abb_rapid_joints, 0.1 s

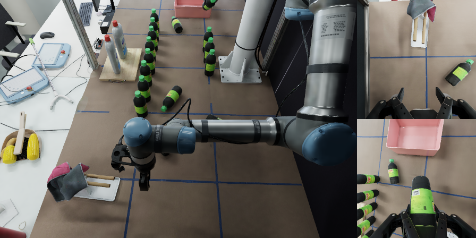R joints 11 -124 155 -76 90 166, 198 -400 250, 13 0 -99, -99 -11 -13, 66. L joints -91 -91 -88 -93 -135 1, 505 852 214, 2 2 -100, -2 -100 -2, 88. Camera 381 1143 993, 2 -58 -81, -100 -2 0
T_ROB_R: MoveAbsJ [11.0,-124.4,154.7,-75.7,89.8,165.7], vmax, fine, tool0;
T_ROB_R: g_MoveTo 65.8;
T_ROB_L: MoveAbsJ [-91.3,-90.8,-88.2,-92.5,-135.1,0.7], vmax, fine, tool0;
T_ROB_L: g_MoveTo 87.8;

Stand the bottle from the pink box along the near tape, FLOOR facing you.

T_ROB_R: MoveAbsJ [11.1,-122.8,150.7,-69.7,90.6,167.0], vmax, fine, tool0;
T_ROB_R: g_MoveTo 25.8;
